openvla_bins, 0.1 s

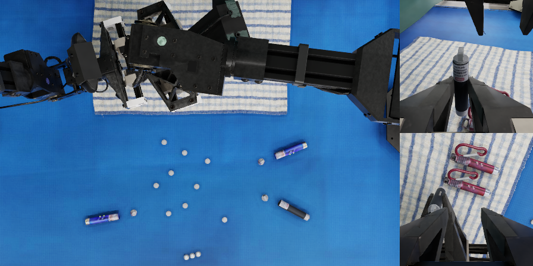R -32 -113 729, 17 -6 98, 31 95 1, 29. L -54 -140 785, 96 -27 3, 27 96 1, 10. Camera 860, 1 0 -100

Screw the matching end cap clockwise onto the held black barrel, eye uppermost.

134 138 128 128 128 119 125 128 127 127 126 119 127 0
